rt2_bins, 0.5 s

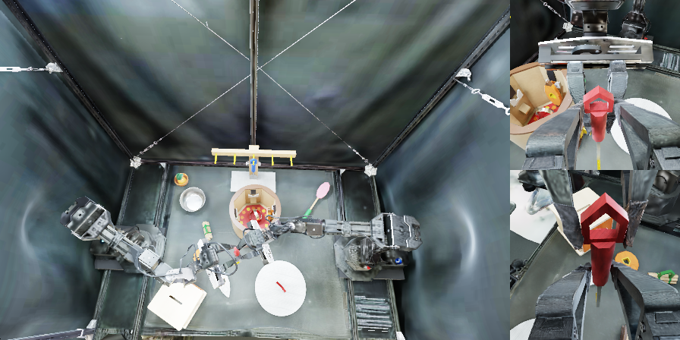R -49 33 275, -37 80 -47, 90 43 1, 17. L -51 39 326, 41 -84 -35, -90 -44 -1, 27. Camera -204 -17 1252, 44 0 -90, 3 -100 1

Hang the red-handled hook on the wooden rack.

0 128 130 128 127 127 128 255 128 130 128 129 128 128 50
